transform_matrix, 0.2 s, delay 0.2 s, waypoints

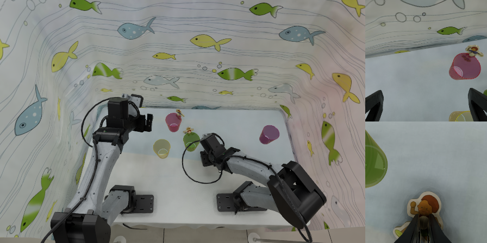R 208 -112 19, 42 10 -90, 22 -98 -1, 11. L 309 183 209, 71 -19 -68, -22 -97 4, 98. Camera -108 27 891, 50 -2 -87, -2 -100 2
right matrix: 0.880 0.219 0.421 0.208 0.193 -0.976 0.102 -0.112 0.433 -0.008 -0.901 0.019; gripper: 0.011
left matrix: 0.667 -0.222 0.711 0.309 -0.119 -0.974 -0.192 0.183 0.735 0.044 -0.677 0.209; gripper: 0.098

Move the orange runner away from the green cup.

right matrix: 0.881 0.226 0.415 0.214 0.204 -0.974 0.096 -0.109 0.426 0.000 -0.905 0.035; gripper: 0.008
left matrix: 0.659 -0.224 0.718 0.309 -0.118 -0.974 -0.195 0.183 0.743 0.043 -0.668 0.211
